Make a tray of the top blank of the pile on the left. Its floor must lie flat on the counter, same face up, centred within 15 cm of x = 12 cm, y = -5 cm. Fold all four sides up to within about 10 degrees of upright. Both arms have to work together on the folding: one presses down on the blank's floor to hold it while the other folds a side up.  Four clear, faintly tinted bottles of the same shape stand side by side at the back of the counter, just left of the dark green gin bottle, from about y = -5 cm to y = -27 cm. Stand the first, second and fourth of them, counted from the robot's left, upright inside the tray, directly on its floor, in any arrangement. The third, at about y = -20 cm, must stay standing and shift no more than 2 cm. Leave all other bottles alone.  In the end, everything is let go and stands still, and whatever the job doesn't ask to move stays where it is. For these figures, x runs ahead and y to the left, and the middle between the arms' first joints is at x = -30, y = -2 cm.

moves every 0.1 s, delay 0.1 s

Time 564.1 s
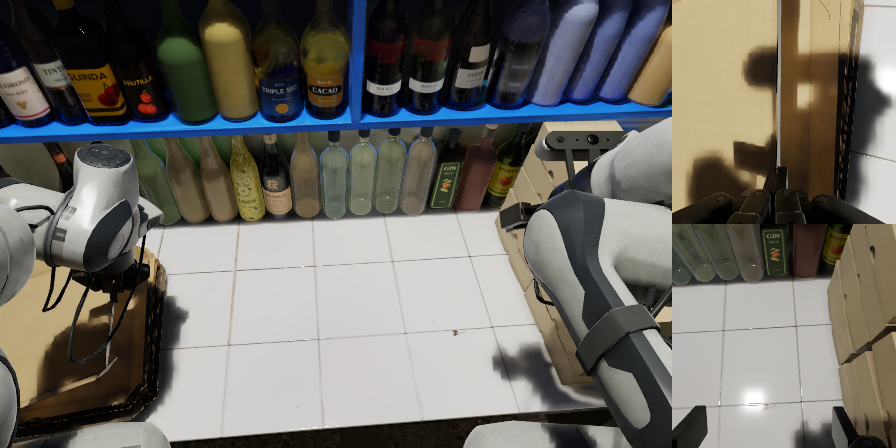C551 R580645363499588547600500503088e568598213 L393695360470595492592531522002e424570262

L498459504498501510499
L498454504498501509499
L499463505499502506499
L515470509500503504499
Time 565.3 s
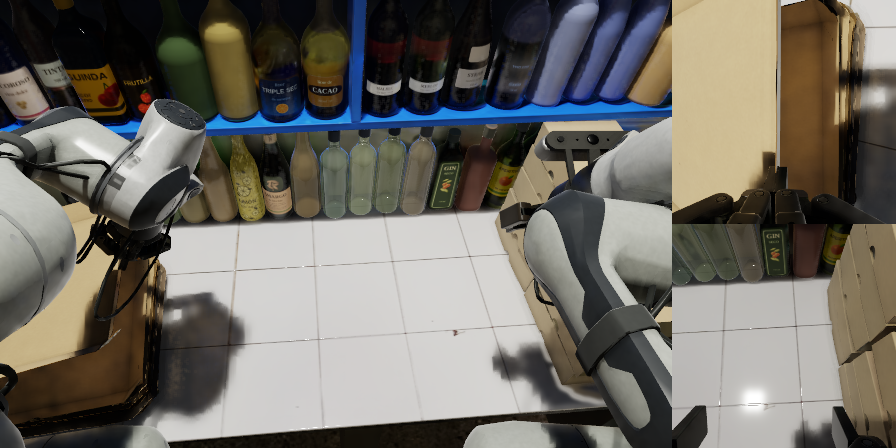C551 R580645363499588547600500503088e568598213 L407672364451587494585550517002e429571255

L556508513497504494498
L561509515496504494498
L554511514496504494499
L557512515495504494499
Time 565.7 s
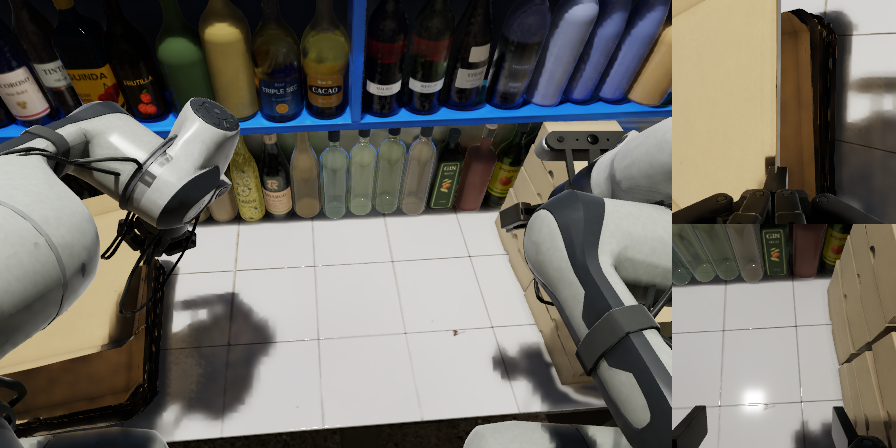C551 R580645363499588547600500503088e568598213 L418671366450586497585550515002e429571257

L559513515495504493498
L564512515495504493499
L556512513495504493498
R505495499499500501460 L558512512495504494499
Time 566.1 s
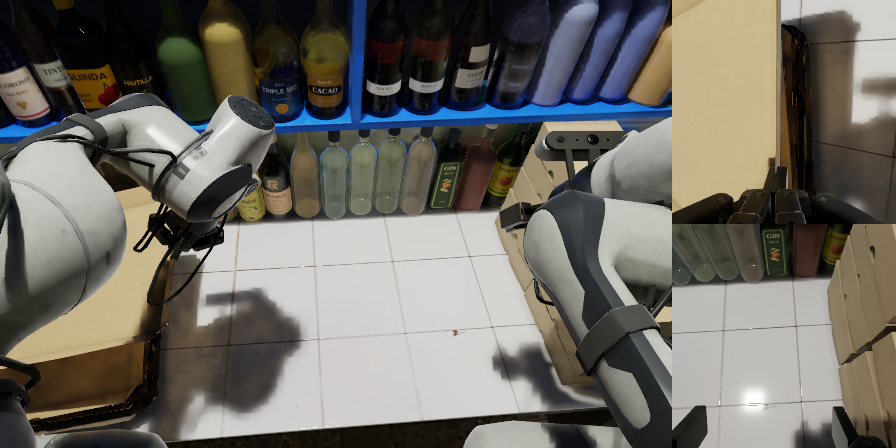C551 R580645363499588547600500503088e568598213 L428671368450587499586550512002e430571261

R509491497498500502460 L559512511494504494499
R514486496497500502460 L564512512494504494499
R514487496497500502460 L557512510494504494499
R519484496495499502460 L559514510494504494498
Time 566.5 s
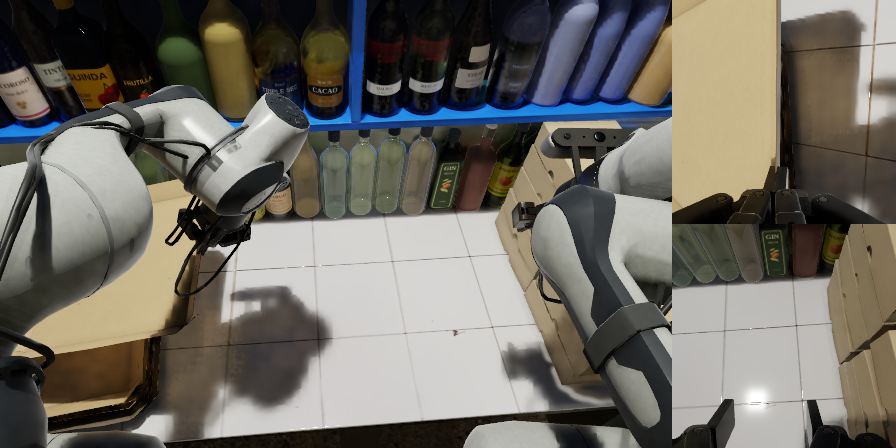C551 R582642362497589546600503502047e568597213 L442671371450587501586550509002e430570267

R523482495494499502460 L560516509494504494498
R527480494493499502465 L564517509494504494498
R525483496494499502481 L555516507494503495498
R526483496494499501493 L556518507494503495498
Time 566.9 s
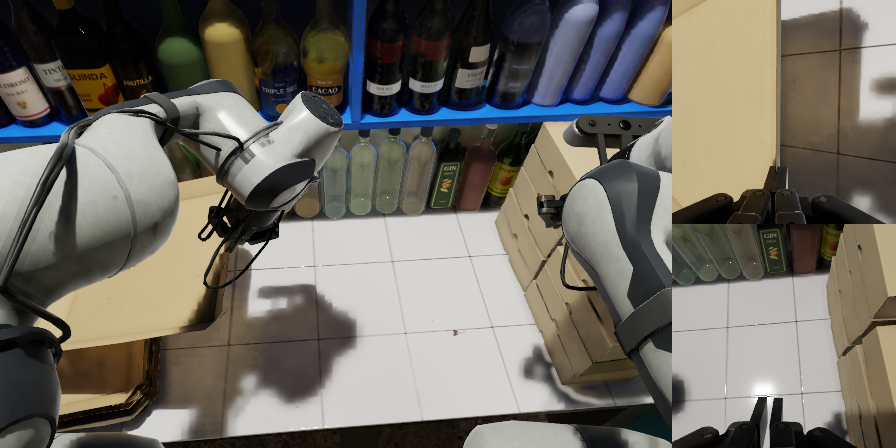C551 R586637361494590543600506502000e569596214 L454672373452587502587548507002e431570274

R526482496493499501500 L557520506494503496498
R528480495493499502500 L561522507495503496499
R525483496494499501500 L552520506495503497499
R523486497494499501500 L553523505495503497498
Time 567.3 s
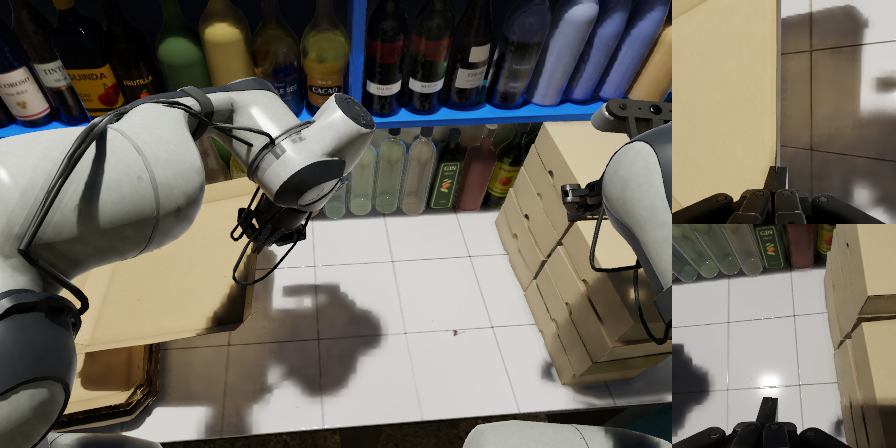C551 R591633360491591540600509502000e570593217 L465674373453588502588547506002e432571281

R521489497494499500500 L554525504495503498498
R519489496494499500500 L558527503495503498499
R517491496495499499500 L551524502495502498499
R513494497496499499500 L553527501495502498498
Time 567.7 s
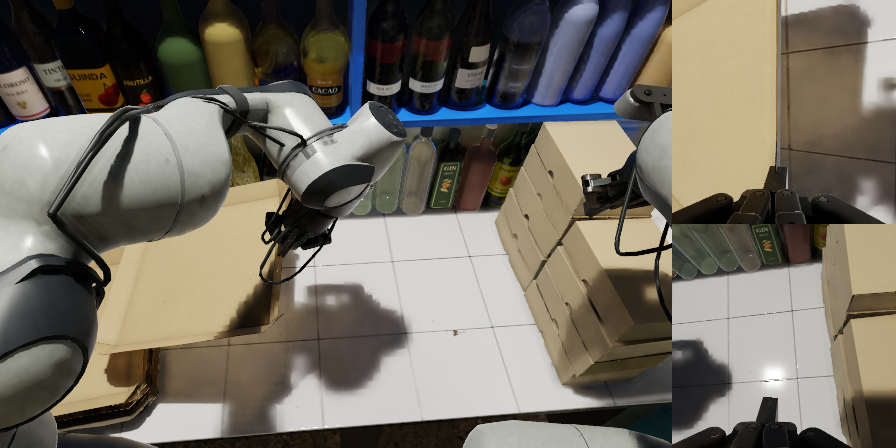C551 R595629359489592536599512501000e571590220 L476677374453588503588547505002e434573289

R510497498497499499500 L554528500495502498498
R508500498498498498500 L558530499495502498498
R508500497498498498500 L551527499494502498499
R507500497 L552529498494502498498
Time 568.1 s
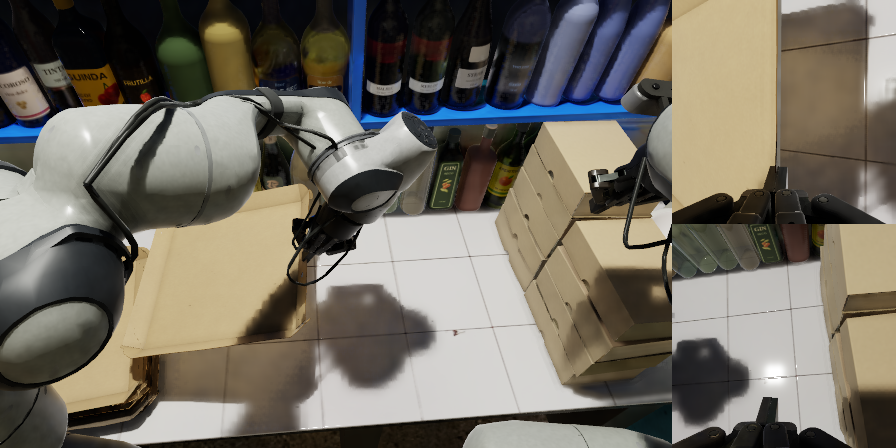C551 R596628359489593535599512501000e571589221 L489682373453588503588547505002e437576299

R507500498 L554530498494501498498
R505499499 L558532497495501498498
R503500500 L550529497495501498498
L551531496495502498498
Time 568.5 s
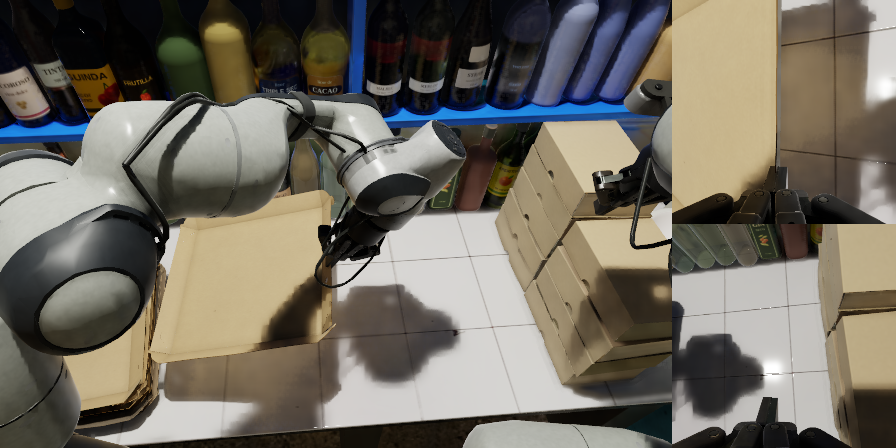C551 R598628358489593534599511502000e571588222 L500686373454589503589546505002e441581307

L552532497494501499498
L556533496495501499498
L548530497495501499498
L549535496495501500498
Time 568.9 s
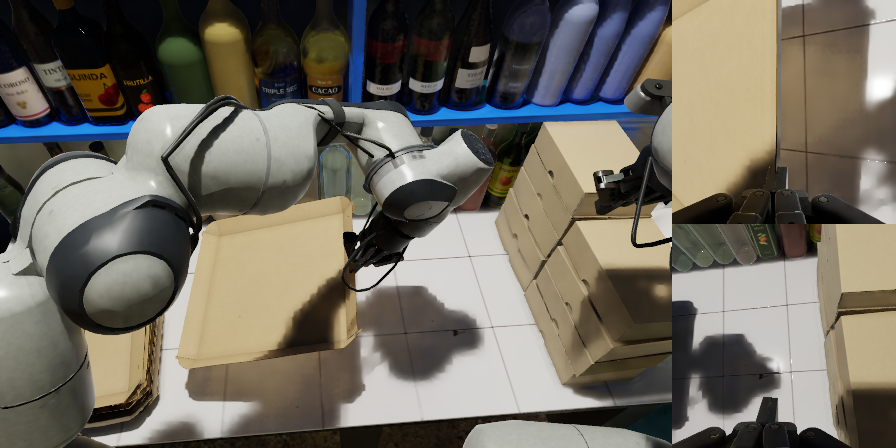C551 R598628358489594533599510502000e571588223 L510689372454589503589546505002e446586312

L549538496495501500498
L552541495495501500498
L545537495495502500498
L540544495495502500498
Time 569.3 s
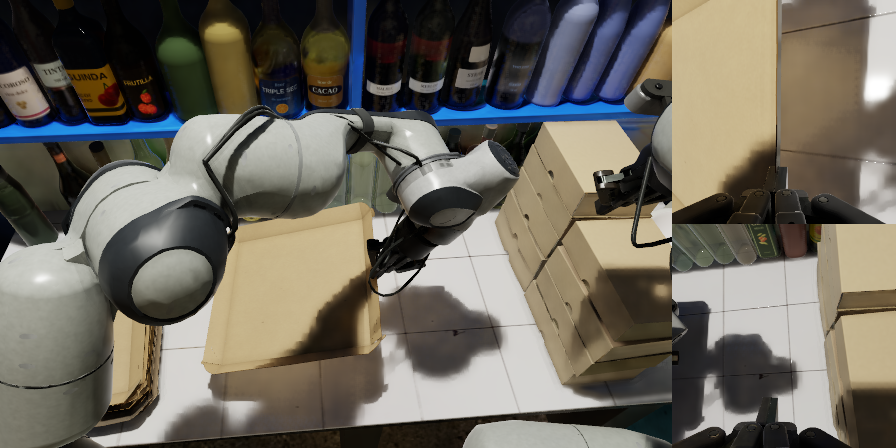C551 R598628358489594533599510502000e571588223 L522695372455589502589545504002e454593318

L537550495495501500498
L530547496495501500498
L526554496495501500498
L523560496496501500498
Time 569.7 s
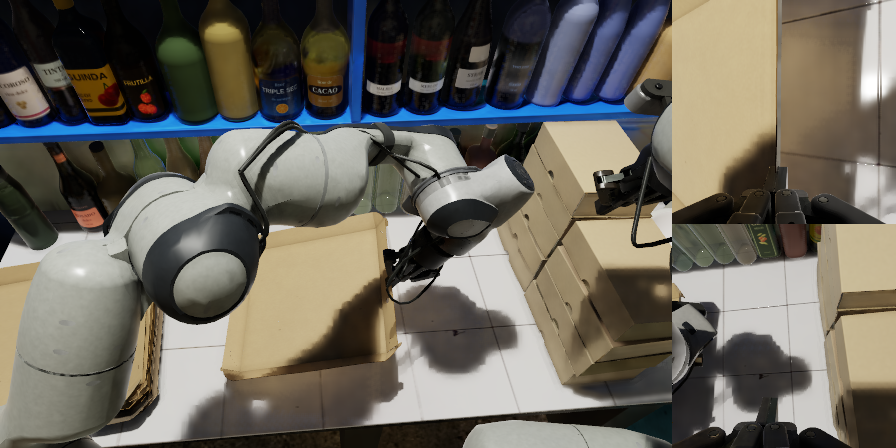C551 R598628358489594533599510502000e571588223 L528702372454589502589546504002e459600321

L520555495496502500498
L520559495497502499498
L519559495497502499498
L518555495497502499498
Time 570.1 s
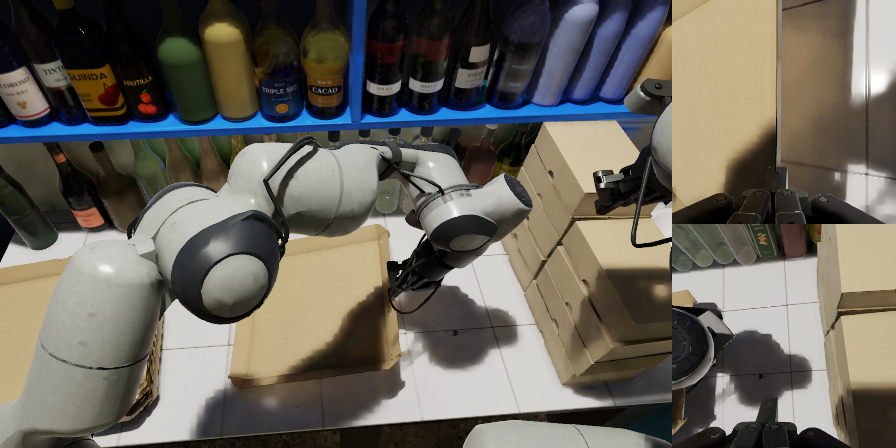C551 R598628358490594533599510502000e571588223 L530714372454589501589546504002e464606324

L517552494497502499498
L516548494497502498498
L516545494497502498499
L515541494497502498499
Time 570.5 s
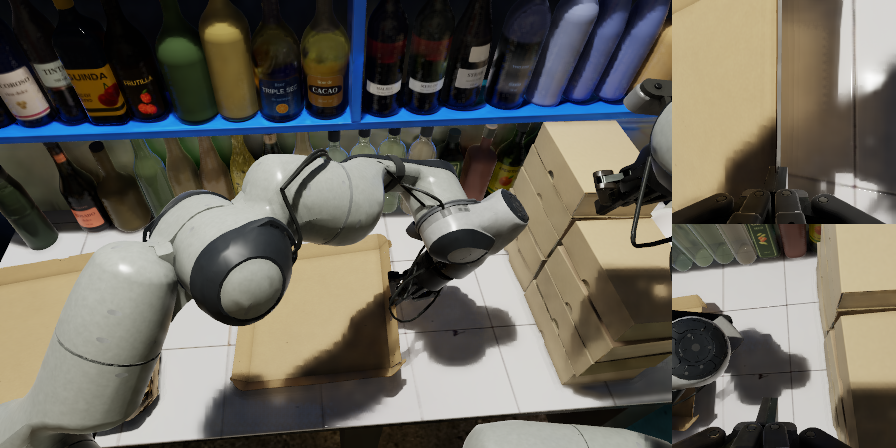C551 R598628358490594533599510502000e571588223 L531723372454589500589546504002e466611325

L514537494498502499499
L514536494
L514535494
L514535493498502499499
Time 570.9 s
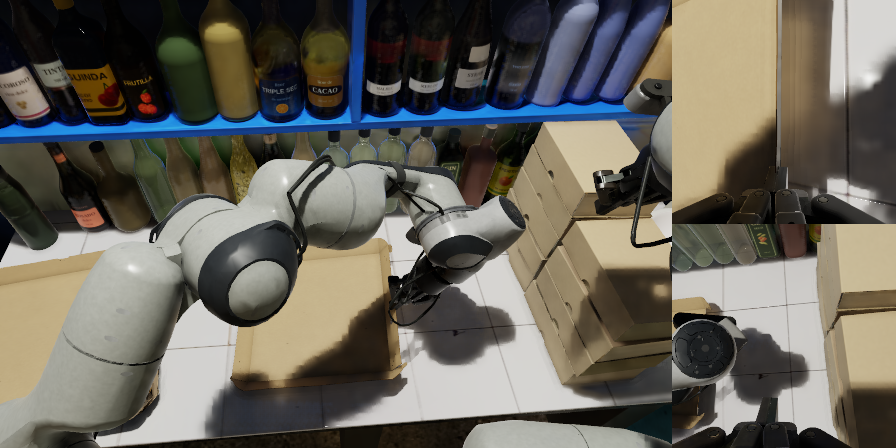C551 R598628358490594533599510502000e571588223 L532726372453588500588547504002e467613326

L513535493497502498499
L513534494497502498498
L513531494497501498499
L513528493497502498499
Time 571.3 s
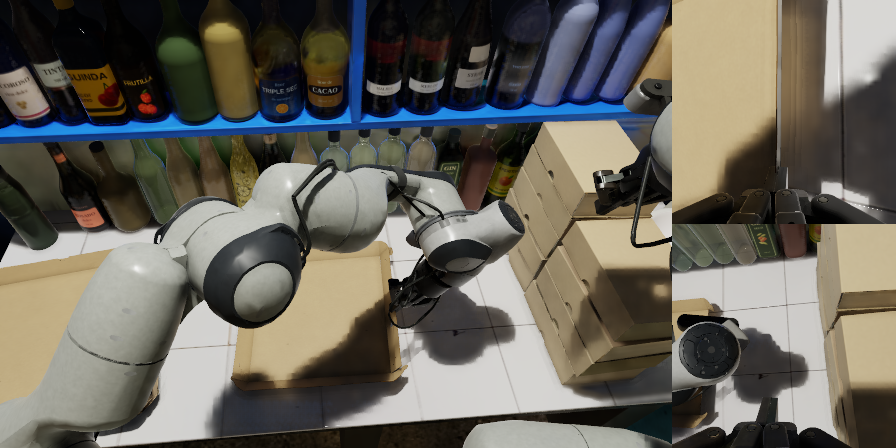C551 R598628358490594533599510502000e571588223 L532729372453588500588547504002e468614326

L513527493498502499499
L512526492498502499499
L512525492498502499499
L512525492498502499499
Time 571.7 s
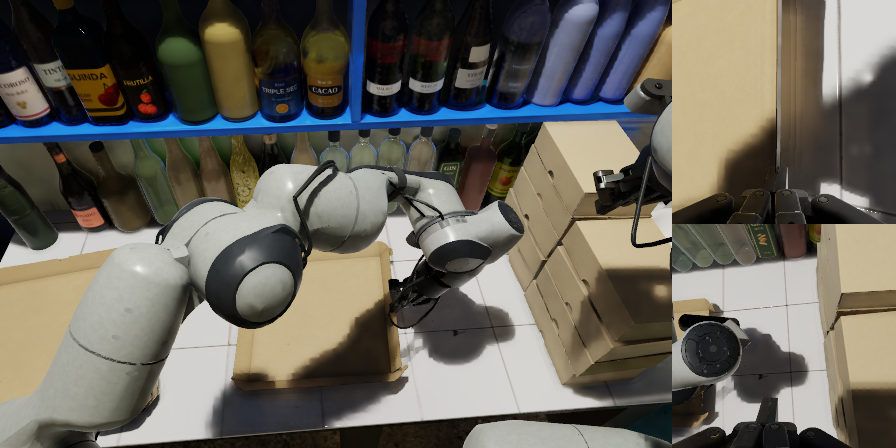C551 R598628358490594534599510502000e571588222 L533729372454589500588546504002e469616326

L510523493497502499499
L508518495
L504510498
L502502501
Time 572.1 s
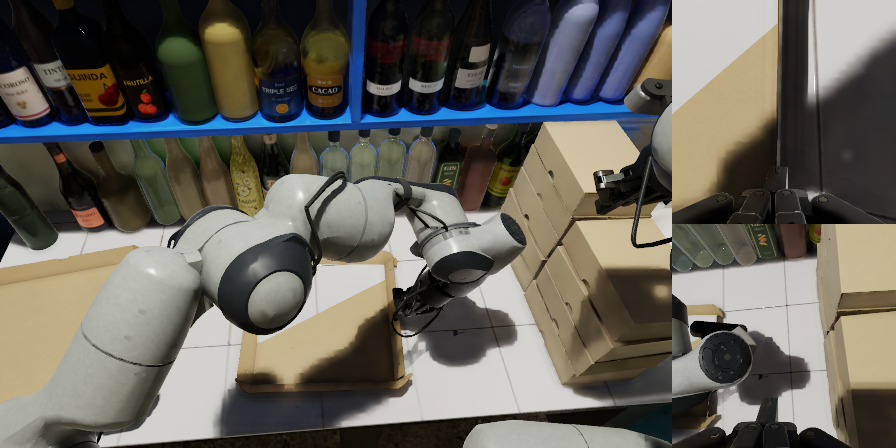C551 R598628358490594534599510502000e571588222 L535735371454589500589546502002e471618326

hold
hold
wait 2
L500500499499501499527
L500498499499500499527
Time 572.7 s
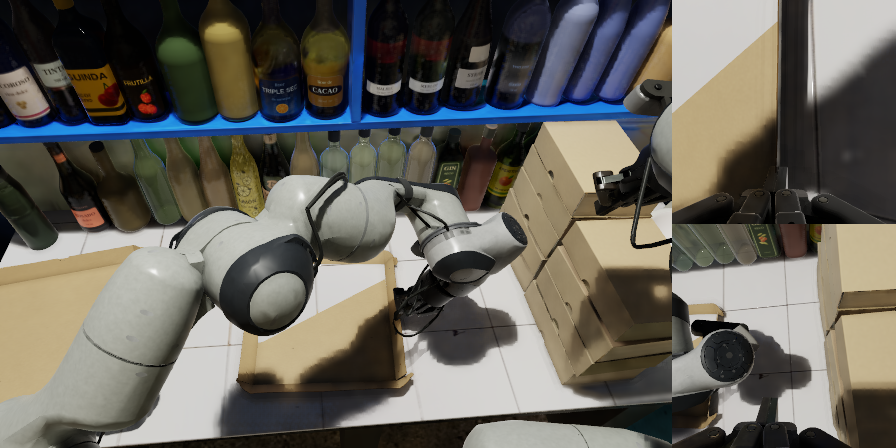C551 R598628358490594534599510502000e571588222 L535735371454589500589546502003e471619326

L500498499499500499525
L498496498498500500513
L502484498
L505474498
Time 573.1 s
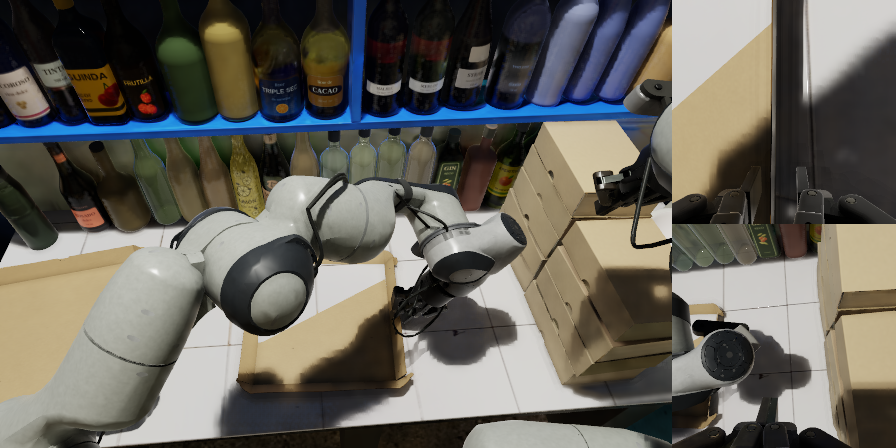C551 R598628358490594534599510502000e571588222 L536736371455589500589545503029e471619326

L499458497498501499500
L491444494
R493511503499500501500 L469447493497500492472
R486522505497500502500 L448454493496500485472
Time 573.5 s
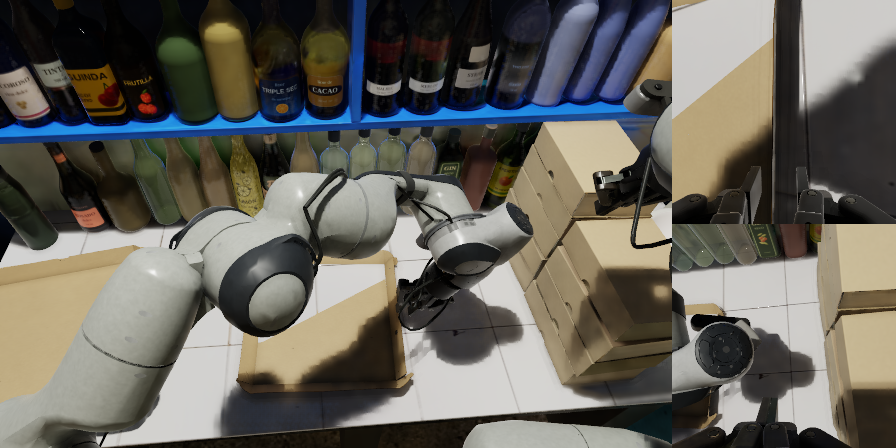C551 R598628358490594533599510502000e571588222 L539727373458591501591542502027e467614326

R474539510495499504500 L430469492496500479474
R464550515494499505500 L413482490495500476489
R456558519493499506500 L406490485496500476500
R454561522492499507500 L407495480497500477500
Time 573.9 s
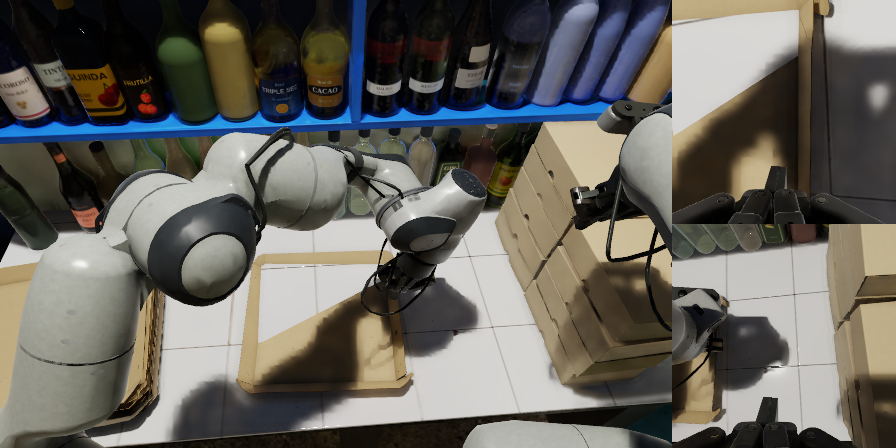C551 R592639359488595529599512503000e572588223 L530722377480598498598520501000e453600325

R454563524491499507500 L412497478498500478500
R455563525491499507500 L416497477498500478500
R456563525490500507500 L420498479499499478500
R456563525490500507500 L421499481499499479500
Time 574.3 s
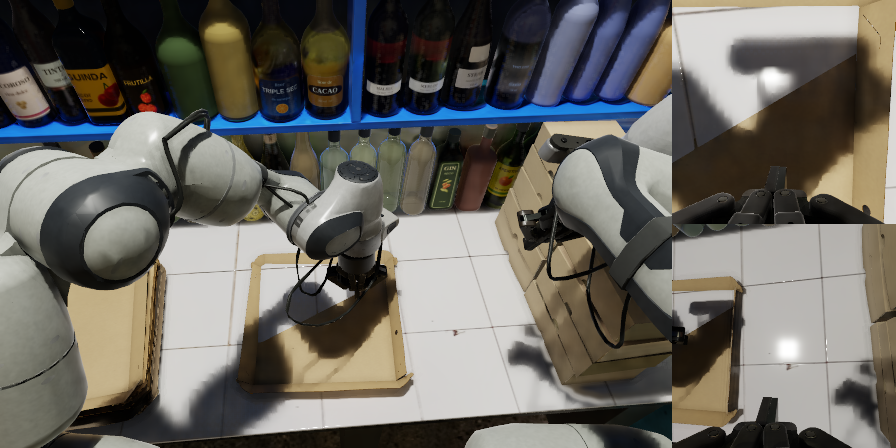C551 R579657362482596523598517504000e574584228 L511723378508599494600492501000e433587320

R456563524490500507500 L429507483500499483500
R456564524490499507500 L438515483501499488500
R456565524489499507500 L456524482501499493500
R457566524489499506500 L472529481500500496500
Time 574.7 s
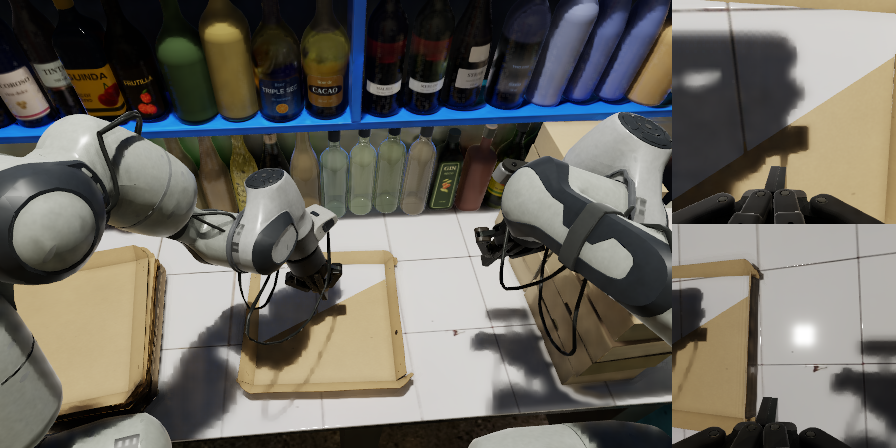C551 R565677367475596514597525504000e577576244 L491726378530595495596470502000e420583317

R460569522490499505500 L487532481
R464572521491499504500 L494535483
R469575518493498503500 L494527485
R474578515495498503500 L494519486
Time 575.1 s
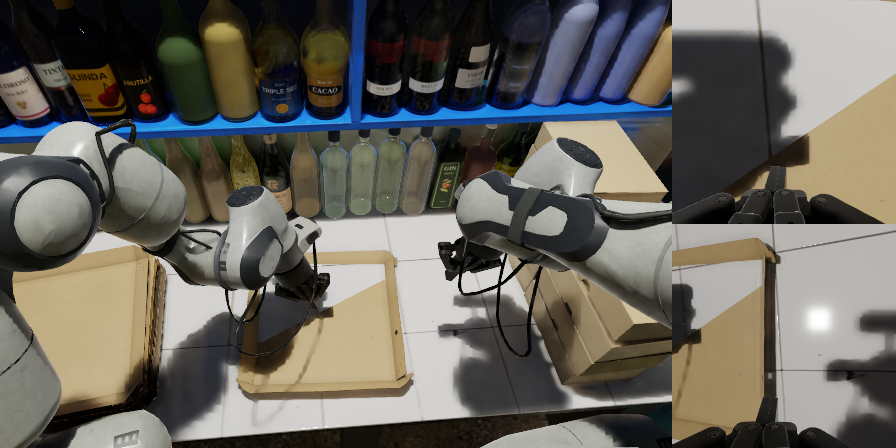C551 R554693370471595507596529502000e577571261 L489733376532594495595468503000e417585320

R480579513496498502500 L494509488
R484580510497499500500 L493503491
R490569509 L492501492500501503500
R493558509 L492501492500501503500
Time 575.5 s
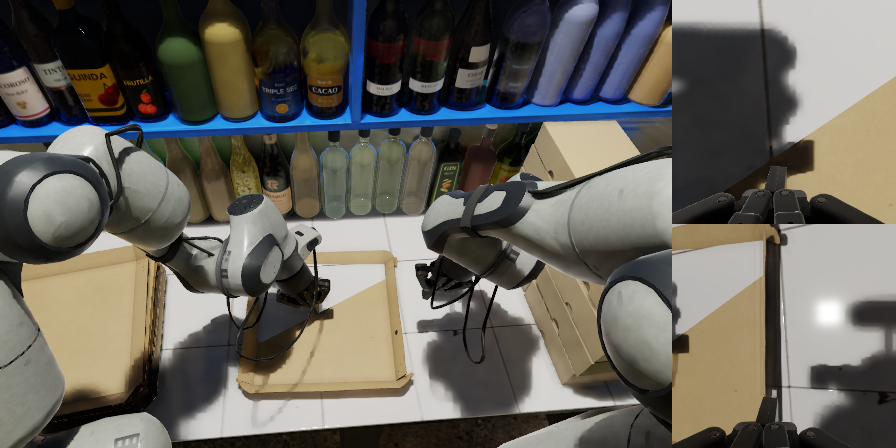C551 R547714371468595504595532501000e572570282 L490736375533594494594467503000e417587323

R496538511 L492501492
R498522512 L492500492
R498511512 L492499493
R498505511 L493499494
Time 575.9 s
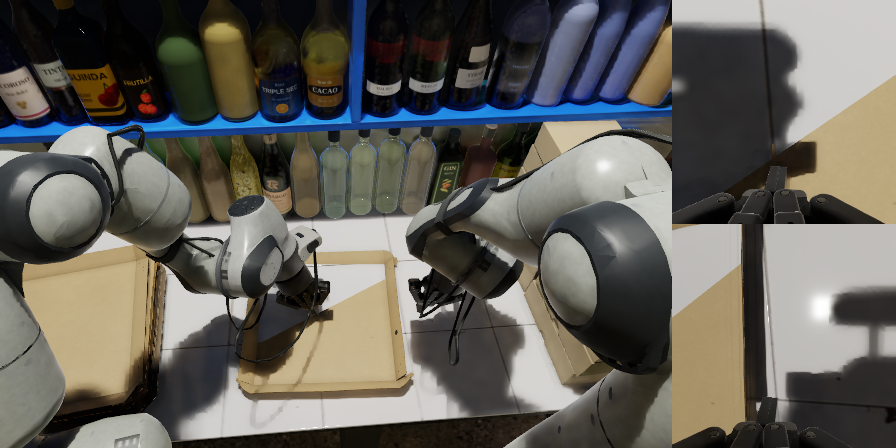C551 R546724371470595502595530500000e567572294 L490737374533594493595468502000e417587323

R497504509 L494497497
R498505508 L495496499
R498506506 L497496500
R499507505 L498497500
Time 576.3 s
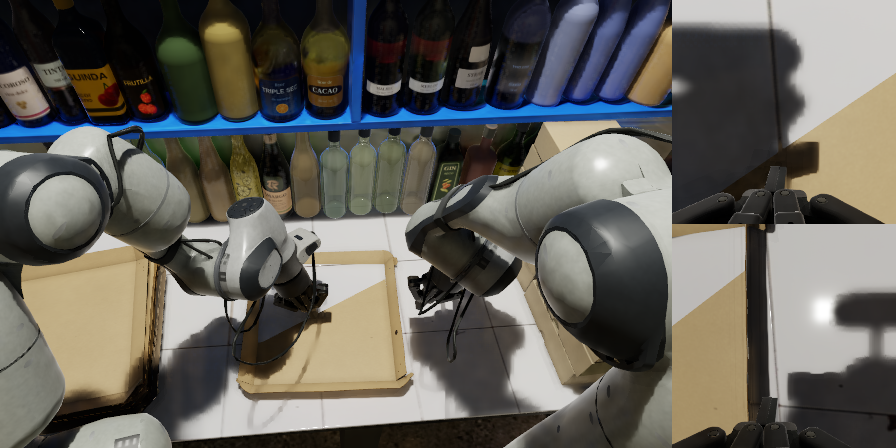C551 R545724372469595503595531501000e566572296 L488736373531595493595469501000e417587322

R500506503
R501505502
R501502501 L502501499
L502501499
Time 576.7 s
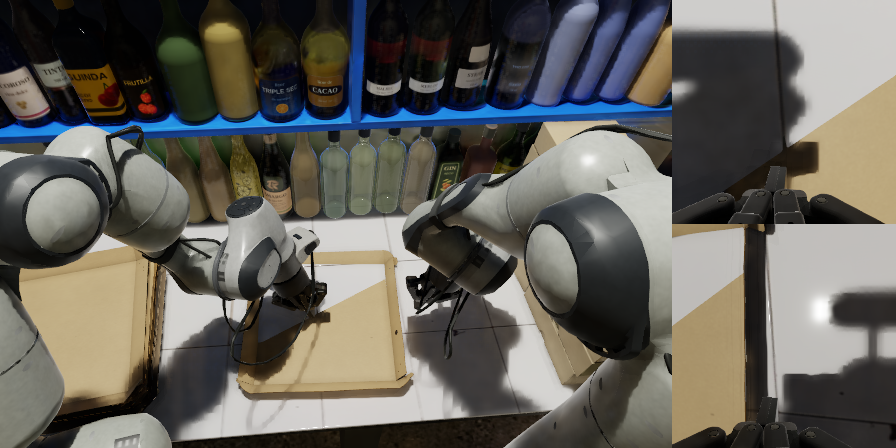C551 R545726373470595502595530502000e565573298 L487736373530595494595470502000e418586321

R501498499 L502501499
R501497499 L502501499
R501497499 L502501500
R500497499 L502501500
R500497499 L503501500
R500497499 L503501500
R500497499 L502501501
R500497498 L502501501
R499497498 L502501501
R499497498 L502501501
R499497498 L502501501
R499497498 L502501501
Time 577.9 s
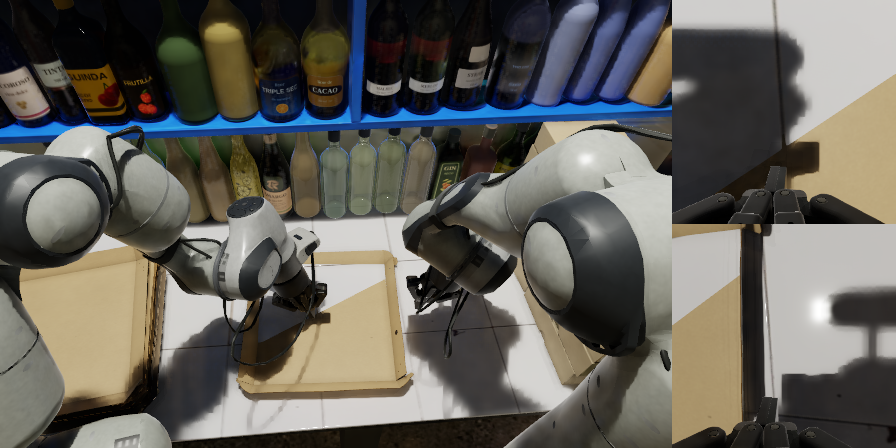C551 R545726374470595502595530501000e565573298 L488736373530595494595470502000e418586321

R499498497 L502501501
R500499497 L502501501
R500500496 L502501501
R500501497 L502501501
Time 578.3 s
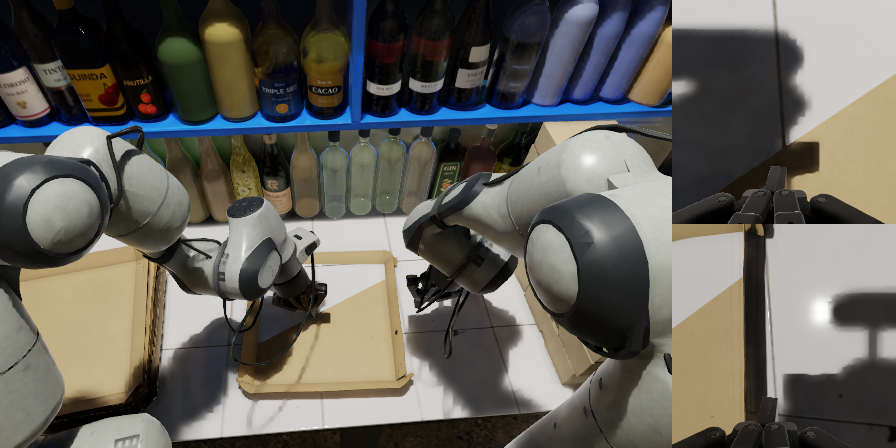C551 R545725374469595503595530502000e565573298 L488736373530595494595470502000e418586321

L502501501
L502500501
hold
L501502501
